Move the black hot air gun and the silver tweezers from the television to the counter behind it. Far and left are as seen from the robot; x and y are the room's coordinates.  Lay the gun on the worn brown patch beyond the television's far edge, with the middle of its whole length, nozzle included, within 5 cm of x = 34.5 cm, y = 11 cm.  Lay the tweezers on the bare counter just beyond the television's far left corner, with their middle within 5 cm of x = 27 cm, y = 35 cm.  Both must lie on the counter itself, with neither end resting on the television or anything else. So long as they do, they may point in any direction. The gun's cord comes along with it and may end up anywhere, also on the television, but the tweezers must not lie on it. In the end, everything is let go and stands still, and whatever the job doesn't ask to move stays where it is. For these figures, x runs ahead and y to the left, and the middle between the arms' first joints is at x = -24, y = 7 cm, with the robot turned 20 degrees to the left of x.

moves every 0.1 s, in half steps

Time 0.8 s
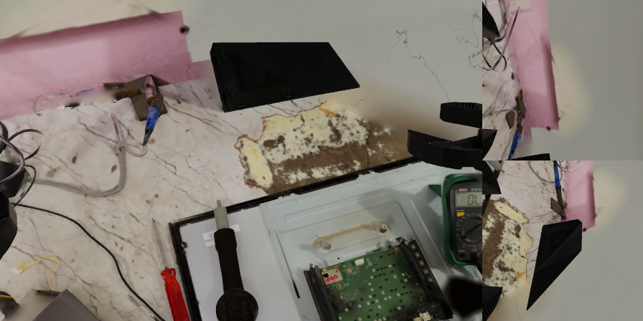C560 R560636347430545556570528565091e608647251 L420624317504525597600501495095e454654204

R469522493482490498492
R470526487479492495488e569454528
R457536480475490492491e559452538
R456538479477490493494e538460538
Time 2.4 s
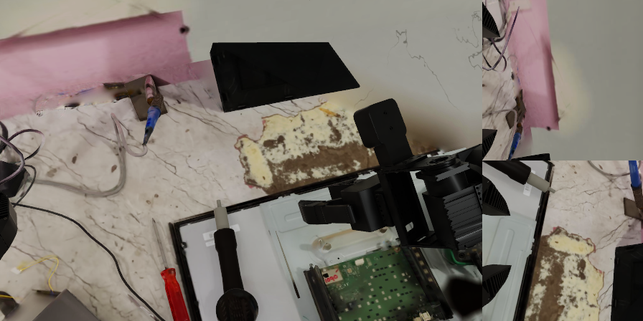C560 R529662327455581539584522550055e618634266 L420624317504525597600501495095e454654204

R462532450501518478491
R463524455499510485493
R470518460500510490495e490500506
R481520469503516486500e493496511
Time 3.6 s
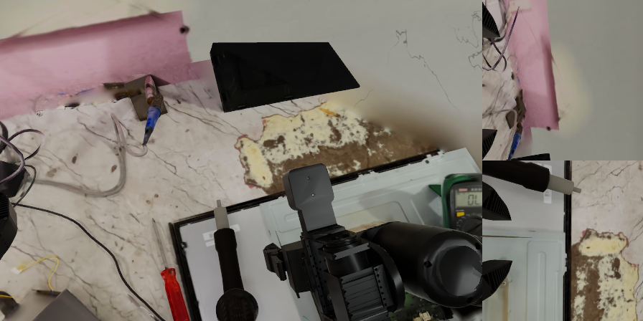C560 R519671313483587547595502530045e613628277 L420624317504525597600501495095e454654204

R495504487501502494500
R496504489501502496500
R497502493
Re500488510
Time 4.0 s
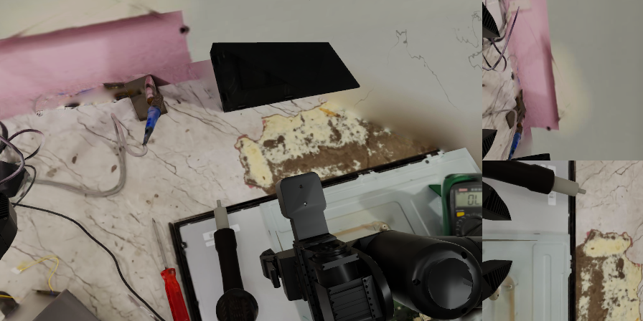C560 R519671311486587548596500528045e612623282 L420624317504525597600501495095e454654204

hold
hold
hold
hold
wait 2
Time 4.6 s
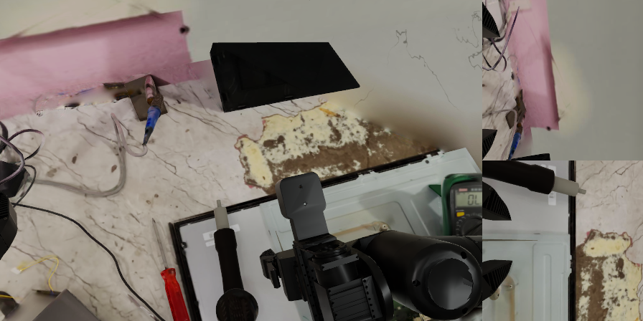C560 R519671311486587548596500528045e612622283 L420624317504525597600501495095e454654204

R500506500500500500479
R500512500500500500479
R501516502502502500484
R502518500500502498494e500488508
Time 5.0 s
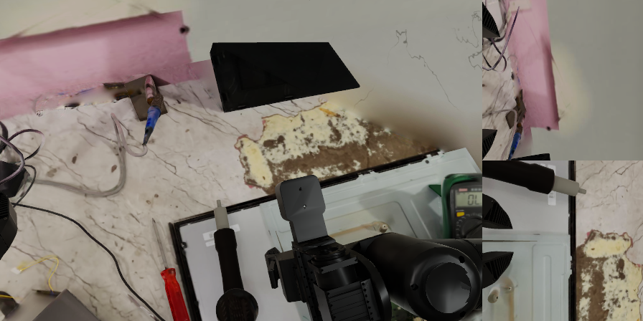C560 R518673311486586548596500528026e612622283 L420624317504525597600501495095e454654204

R502518499e499484512
R501512502
R501514502
R501514502
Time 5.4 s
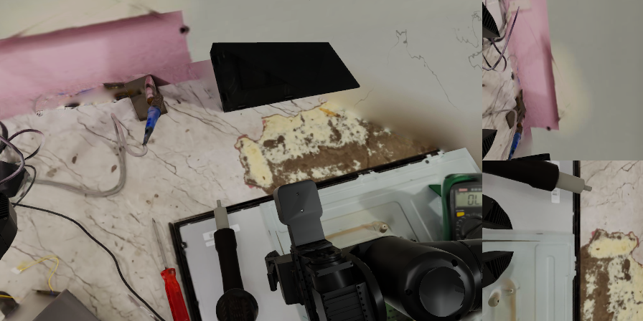C560 R519676311486587548596500528025e612620284 L420624317504525597600501495095e454654204

R502516500e501490506
R500518500e500486510
R500500500
R500500500500500500500
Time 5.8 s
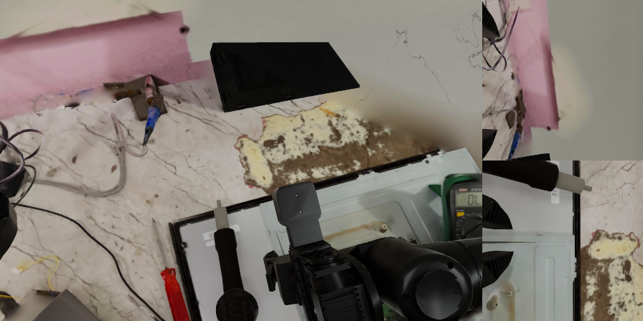C560 R518677311486586548596500528025e612619285 L420624317504525597600501495095e454654204

hold
hold
R500502500500500500476
R500502500500500500476
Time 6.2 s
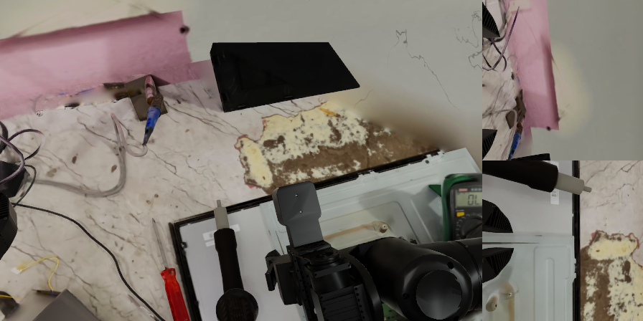C560 R518677311485586548596501528011e612619285 L420624317504525597600501495095e454654204

R502502500500500500484
hold
hold
hold
R500488498
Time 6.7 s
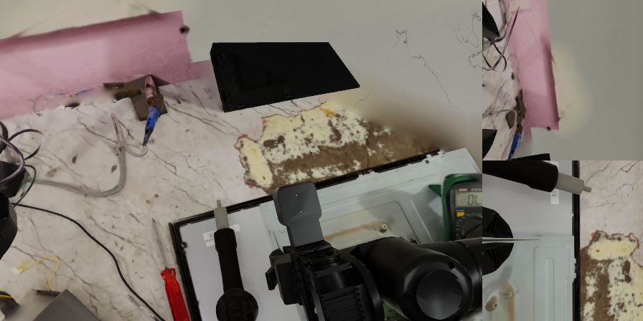C560 R518676311485586548596501528005e612618286 L420624317504525597600501495095e454654204

R500474498
R497452503
R496436509
R496456509e497472520
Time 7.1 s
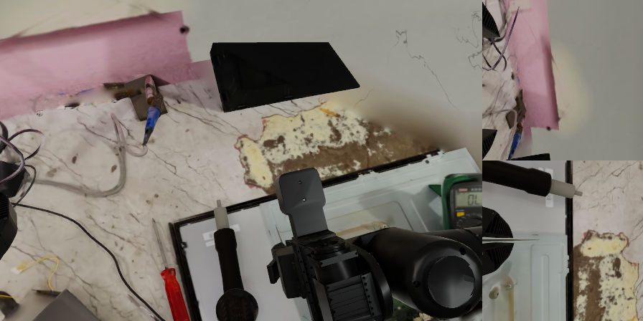C560 R518668311486586548596501528005e612616287 L420624317504525597600501495095e454654204

R497482505e497480512
hold
hold
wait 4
R481490518500494500496
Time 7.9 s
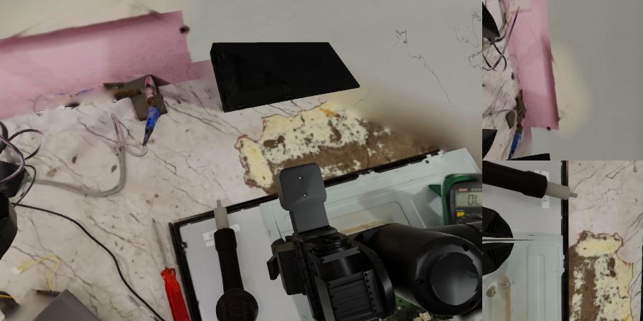C560 R517667312485587548596500529005e611613289 L420624317504525597600501495095e454654204

R465480535500488500496
R457476554502486500496
R453480559502486500496e463454535
R456484556502488499496e464452533
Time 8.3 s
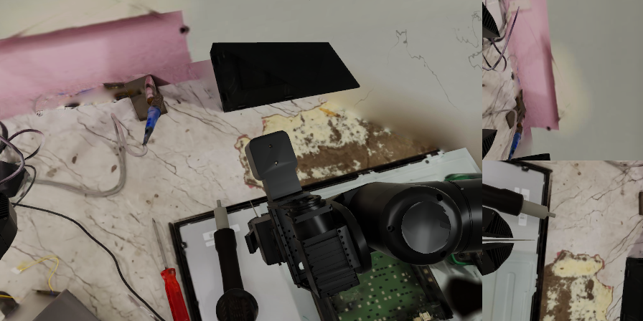C560 R508663321480586546592501539005e605607295 L420624317504525597600501495095e454654204

R458490556503488497496
R454498555500486498496
R456498558500486500496
R456498558502486500496
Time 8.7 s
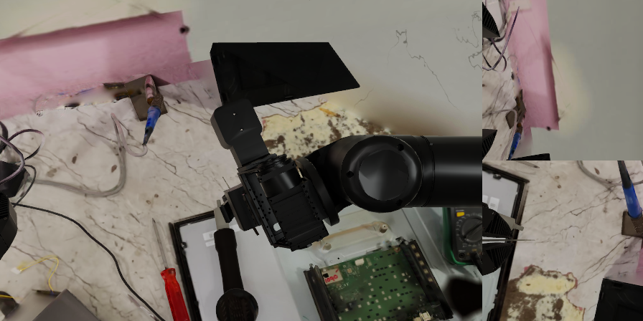C560 R498662331474586543587501549005e596600299 L420624317504525597600501495095e454654204

R456498558502486499496
R456500556500486498496
R456498558500486498496
R457498560502486499496
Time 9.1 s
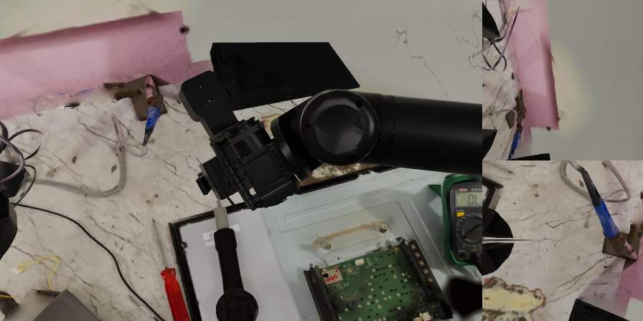C560 R488662342470587540580501559005e585596301 L420624317504525597600501495095e454654204

R457498560502488499496
R460514556500490498496
R461526555500490498496
R468530548500490498496
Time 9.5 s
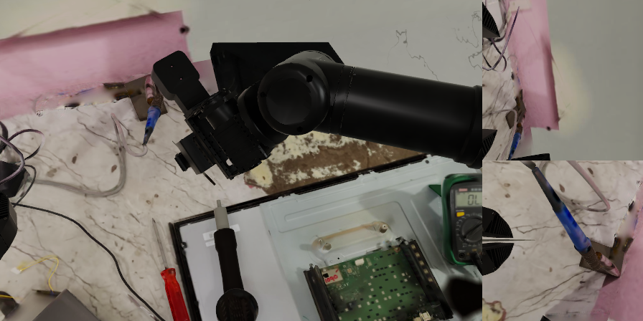C560 R478666352466587536574501567005e573592302 L420624317504525597600501495095e454654204

R483534531
R496538518
R501540506
R500534502
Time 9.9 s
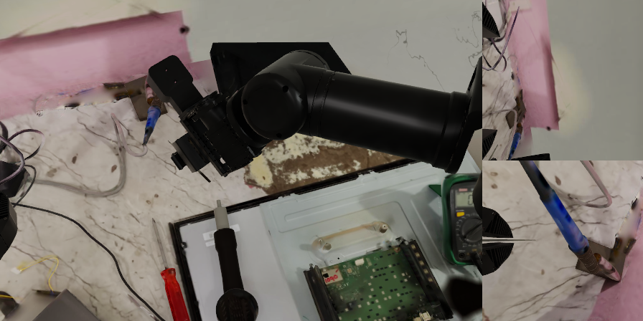C560 R476672355466586537574501568005e567593301 L420624317504525597600501495095e454654204

R500526502
R500518502
R501516502
R502516500
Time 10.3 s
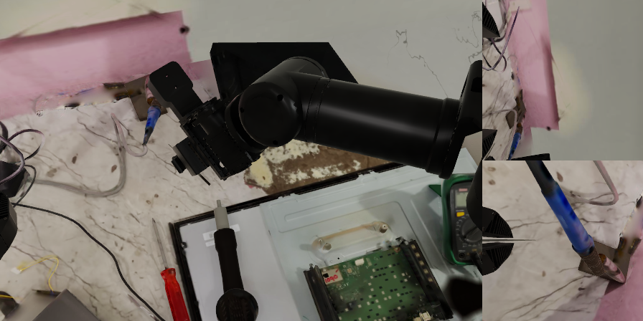C560 R476675356466586537574501568005e566595300 L420624317504525597600501495095e454654204

R502518499
R500518500e497520495
R500518500e497520495
R499512496
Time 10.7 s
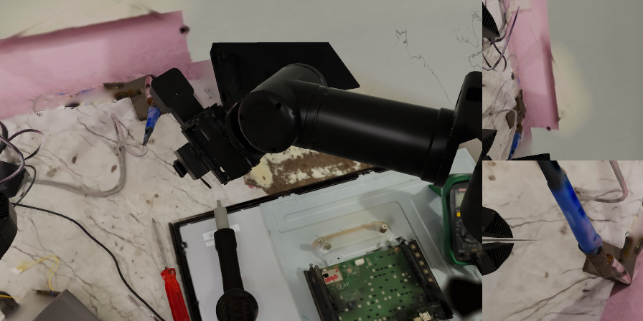C560 R476678356466587537574500568005e566597299 L420624317504525597600501495095e454654204

R500504498
hold
hold
R500502500500500500514
R500502500500500500514
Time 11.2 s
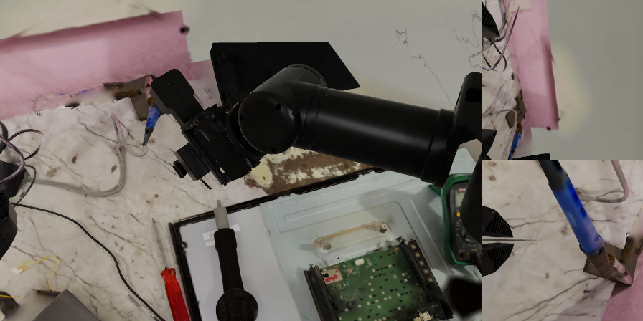C560 R476678356466587537574500568010e565598299 L420624317504525597600501495095e454654204

R500502500500500498512
R500502500500500498505
hold
hold
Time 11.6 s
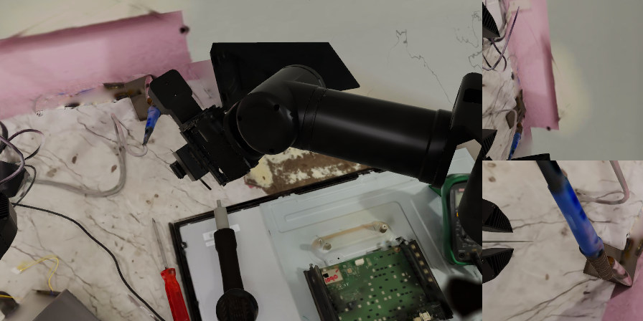C560 R476679355466587537574500568018e565597299 L420624317504525597600501495095e454654204

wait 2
R502476499
R503450495
R505424481501508502500
R510416465501516502500
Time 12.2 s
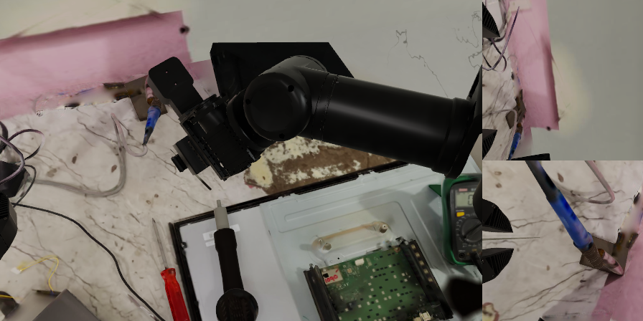C560 R479668353470587539577498564018e570596300 L420624317504525597600501495095e454654204

R515444446499518504510
R518476432499520504510
R520496431498518501508e539550491
R519498428498516501514e532548487
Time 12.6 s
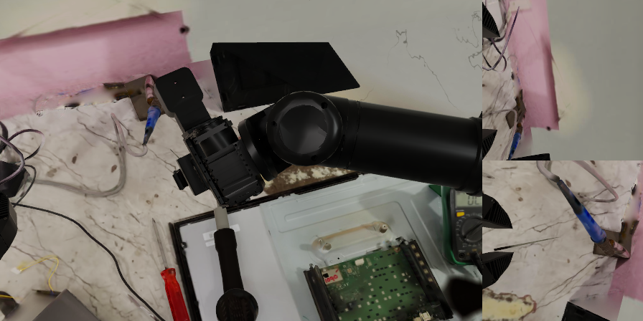C560 R483662342476586544586498551028e579602300 L420624317504525597600501495095e454654204

R521500429497520503512
R520506431498518501509
R521506429498518501515
R523504427500520502512
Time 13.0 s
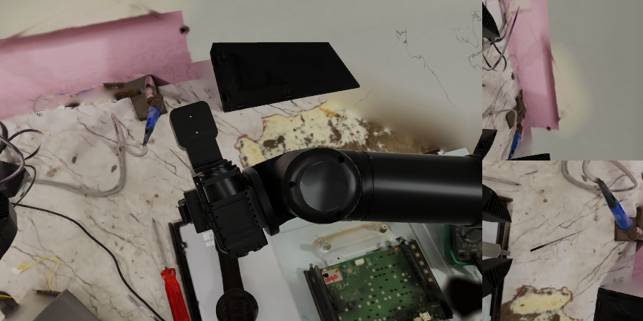C560 R489663328482586547593499537044e583609297 L420624317504525597600501495095e454654204

R522504431500518502509e516512493
R521506437498516501514e512498501
R521502452500512500512
R514502456500510500509
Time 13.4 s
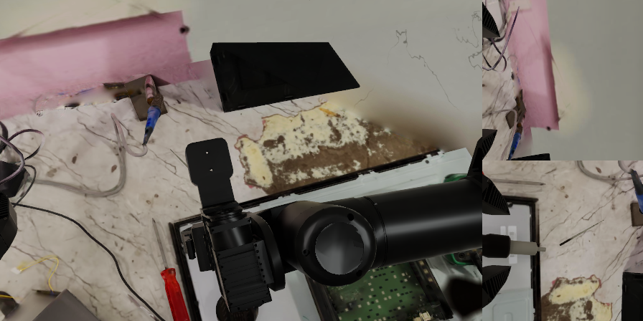C560 R493663317487586549597500525059e585610297 L420624317504525597600501495095e454654204

R514502466500508498500e493446521
R511500478500504498500
R508500483
R506502483500502500500e494474509
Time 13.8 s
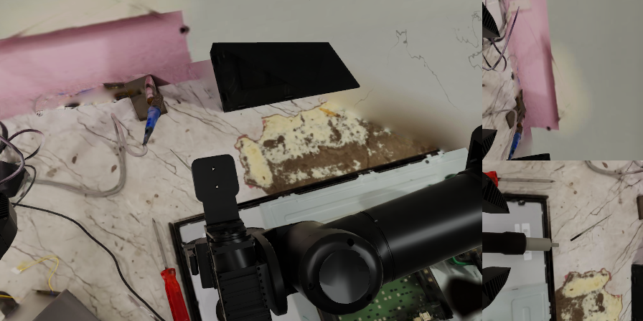C560 R495664312489587549598500521060e585604299 L420624317504525597600501495095e454654204

R506500483e491466510
R506498485502500499500
R506500485500502500500
R506500485
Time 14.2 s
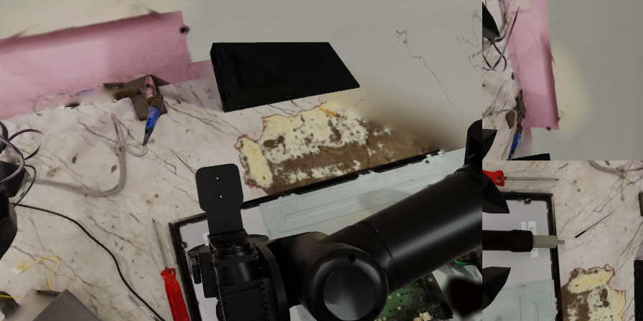C560 R496663310490586550598500520060e584600301 L420624317504525597600501495095e454654204

R505502487e489464510
R503502495e489464510
R500496502
hold
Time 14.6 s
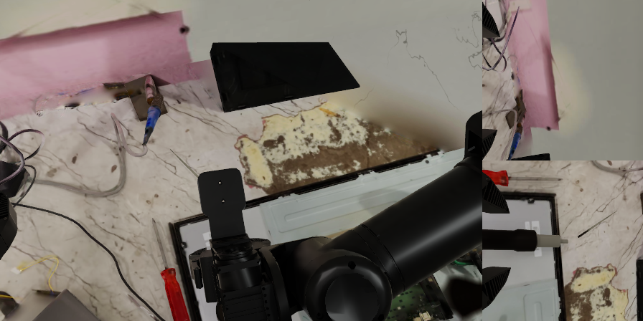C560 R496664309490586550598500520060e582597301 L420624317504525597600501495095e454654204

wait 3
R502526499500504500500
R500552500498510500500
R503562497498506500491
R500554498500502500491e484502498
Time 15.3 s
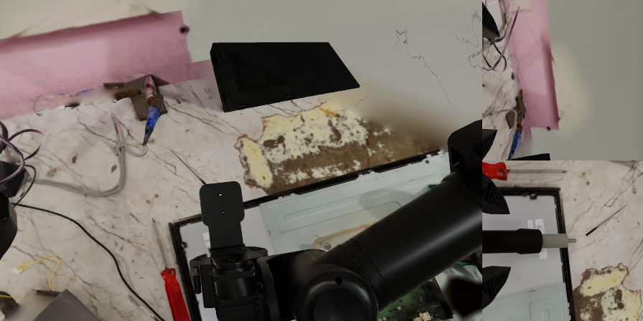C560 R496673308492587549599500516057e580600300 L420624317504525597600501495095e454654204

R502532499499500498460e487490503
R503506503500500498460
R501498502500500500460
R500500500500500500469
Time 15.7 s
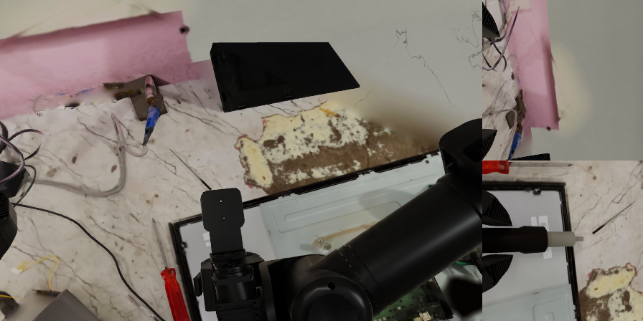C560 R496675308492587549599499516033e579599301 L420624317504525597600501495095e454654204

R500498500500500500469
R500498500500500500469
R500486500
R500472502
R497450505
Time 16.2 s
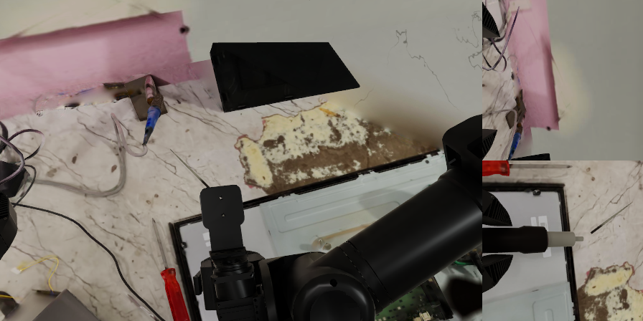C560 R497672308493587549599499516033e579597301 L420624317504525597600501495095e454654204

R496436509e497440512
R494456507e496450509
R494480507
R500498498
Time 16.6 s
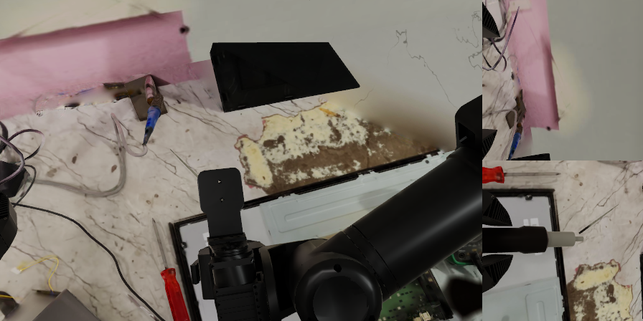C560 R496665309493587549599499516033e579591303 L420624317504525597600501495095e454654204

hold
hold
hold
R510490517501486502490
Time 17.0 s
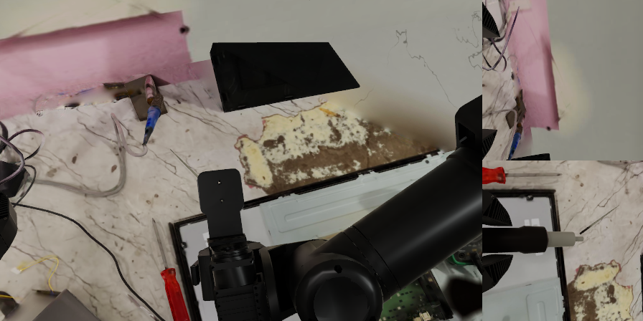C560 R496665309491587549598500519033e581589303 L420624317504525597600501495095e454654204

R524484536501470502490
R536482549500468498490
R536480547500466498490e569438495
R536482549502466500490e568444491
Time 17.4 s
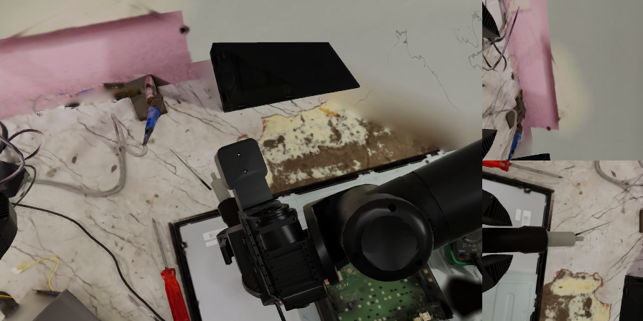C560 R502662317478587544590500543033e595580302 L420624317504525597600501495095e454654204

R539486554502466500490
R536490556502466500490
R540490559504468499490
R540494557502468499490
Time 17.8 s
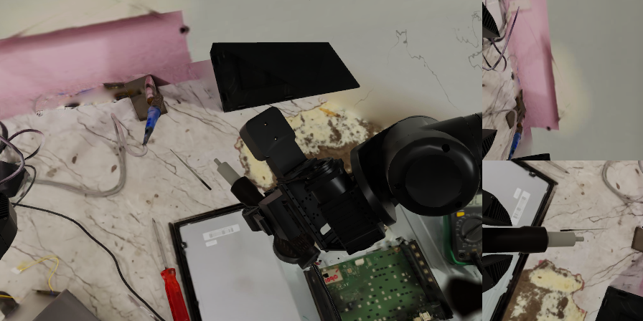C560 R509661326467587537575501566033e606572299 L420624317504525597600501495095e454654204

R538496556502468499490
R540494559502468499490
R538496556502468500490e527496488
R540496559502468500490e525502489
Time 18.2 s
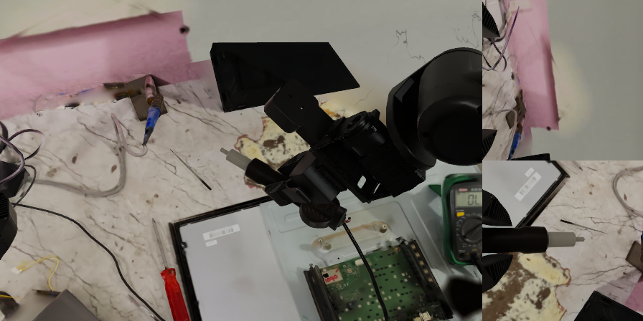C560 R517660337458587527555500584033e611569297 L420624317504525597600501495095e454654204

R537498554502468500490
R537498552502468500490
R539498552500468498490
R541500555500468498490
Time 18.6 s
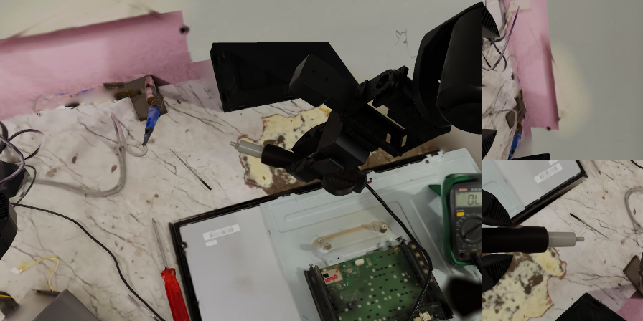C560 R524660346452586515531501595033e614569296 L420624317504525597600501495095e454654204

R539500554502466500490
R537508552502466500490
R538516550502468499490
R535532543500468498490e485538511
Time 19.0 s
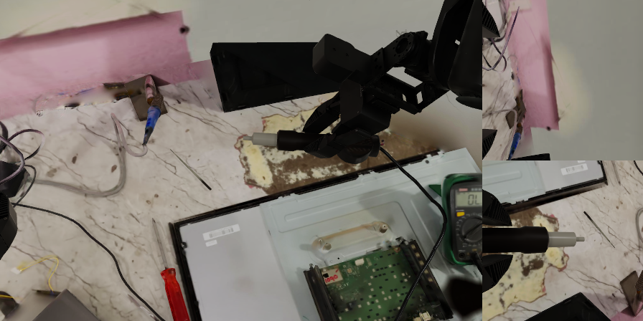C560 R531662356449586503504499600033e612571297 L420624317504525597600501495095e454654204

R532542538500468500490e478550513
R520548527500482500490
R512546517
R506540508
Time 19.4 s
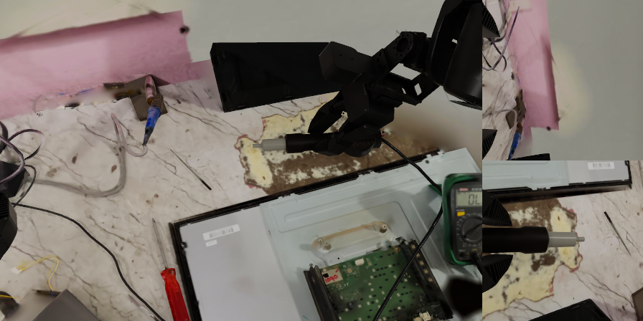C560 R534670360450586497493499600033e608578299 L420624317504525597600501495095e454654204

R507532506
R507526506
R505516505
R503514503
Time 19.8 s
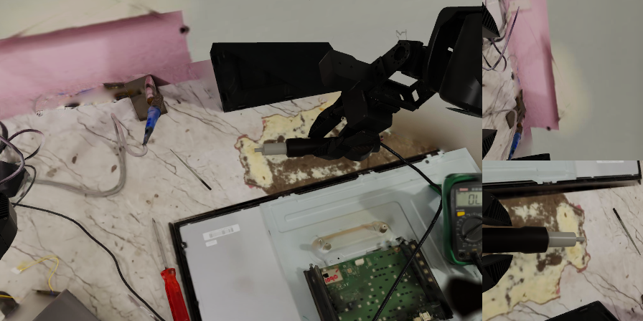C560 R535674361450586497493500600033e607581299 L420624317504525597600501495095e454654204

R501514502
R502518500
R502518500
R503518503
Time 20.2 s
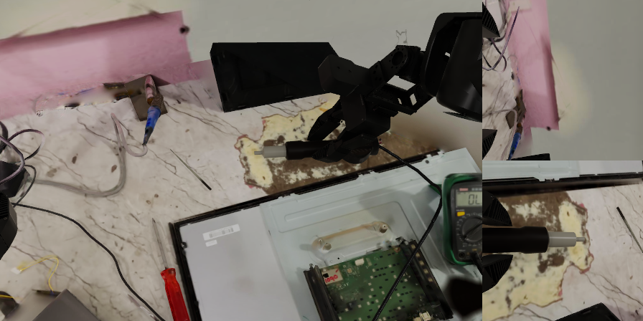C560 R535677361450586497493500600033e606582299 L420624317504525597600501495095e454654204

R503512503
R502506500
R502504499
R502504499
R502504499
R502504499
R502504499
R502504500
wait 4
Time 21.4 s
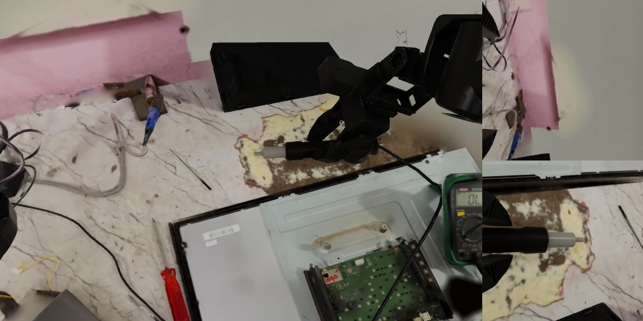C560 R535678362449586497493499600032e606583300 L420624317504525597600501495095e454654204

R502502499500498500531
R500502498500498500531
R500502500498500500527
R500500500500500500512
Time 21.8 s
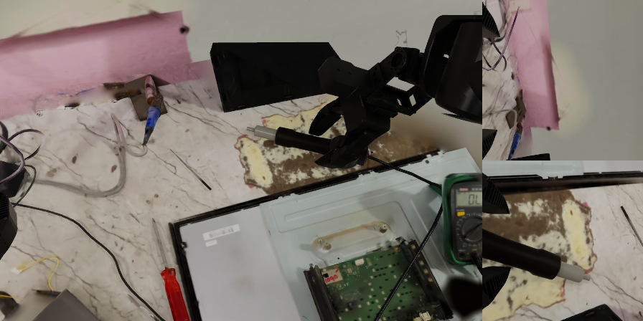C560 R535678362450586496492499600060e606583300 L420624317504525597600501495095e454654204

hold
hold
hold
hold
R498478500500500500509
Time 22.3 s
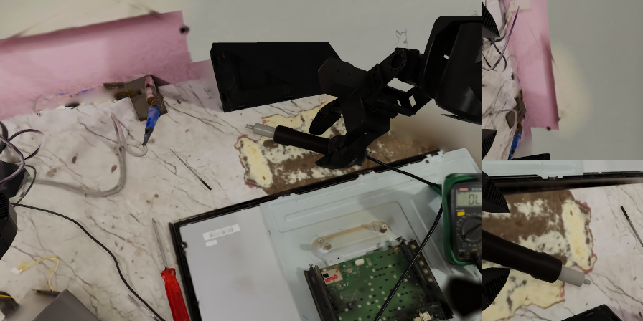C560 R535678361450587496492499600063e606583299 L420624317504525597600501495095e454654204

R500458500500500500509
R503434505500500502516
R507422504500500502512
R517416506502500500508
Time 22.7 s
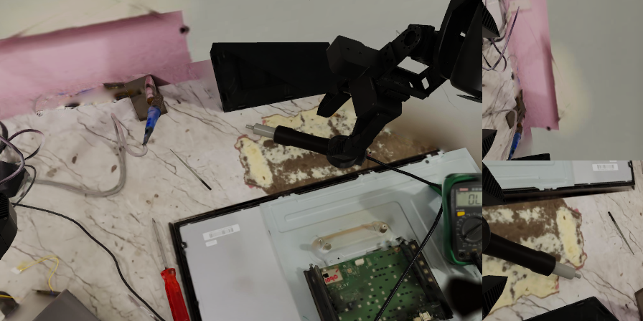C560 R537666361450587496492500600078e610577298 L420624317504525597600501495095e454654204

R523416505
R527428506e535478483
R527440506e530488484
R510466502
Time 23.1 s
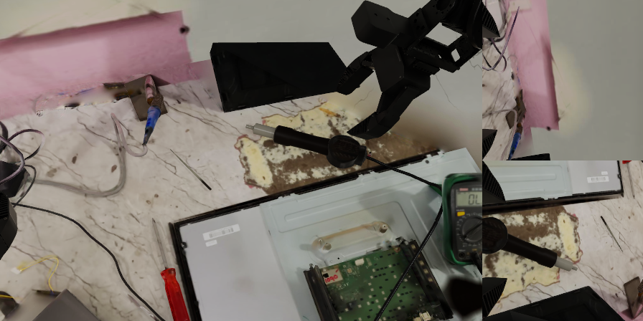C560 R543653362450587496492500600080e616572295 L420624317504525597600501495095e454654204

R500486502
R498496500
hold
hold
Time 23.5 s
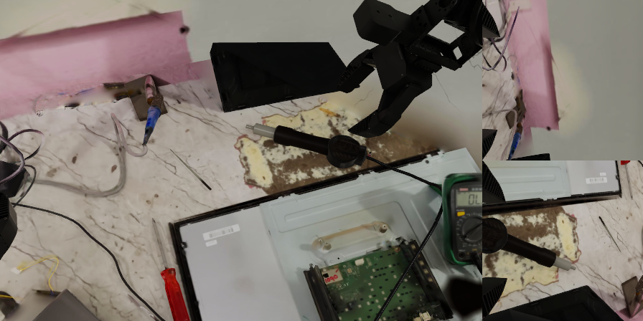C560 R543652362450587496492500600080e616571295 L420624317504525597600501495095e454654204

R498496501
R498496501
hold
hold
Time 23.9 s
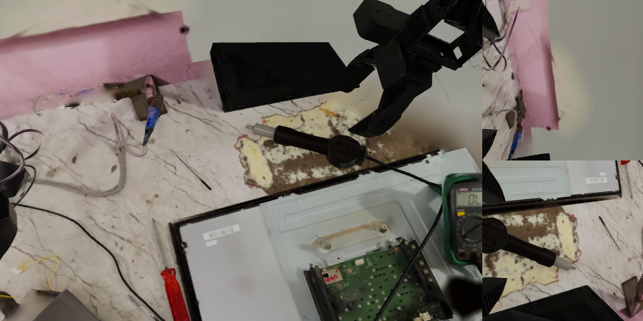C560 R543652362450587496492500600080e616571295 L420624317504525597600501495095e454654204

hold
hold
hold
hold
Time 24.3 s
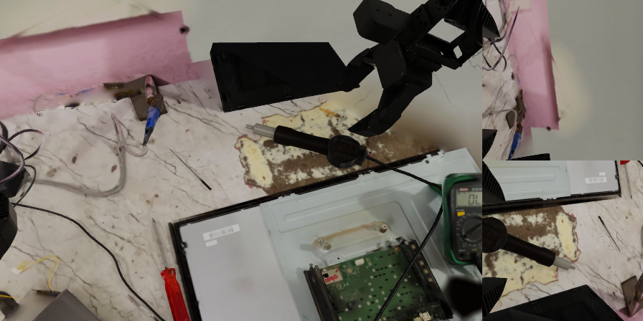C560 R543652362450587496492499600080e616571295 L420624317504525597600501495095e454654204

hold
hold
hold
hold
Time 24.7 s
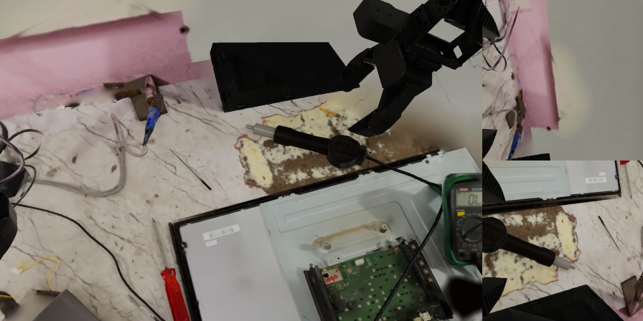C560 R542652362450586496492499600080e616571295 L420624317504525597600501495095e454654204

done
